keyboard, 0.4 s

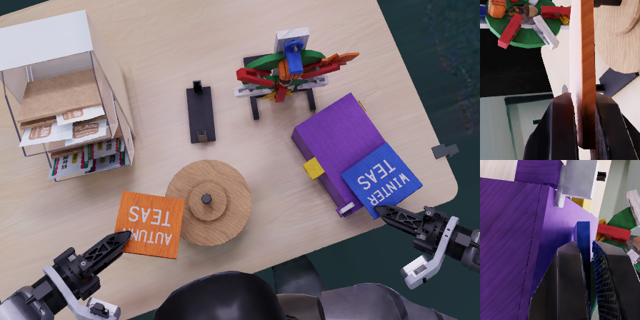R 218 865 94, -84 35 42, -31 -94 16, 5. L -157 782 44, 71 33 62, -17 94 -30, 5. Camera 968, 0 98 20, 100 0 0

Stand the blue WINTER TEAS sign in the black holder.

R> x5 L> a2 s7 i2 e2 j3 x5
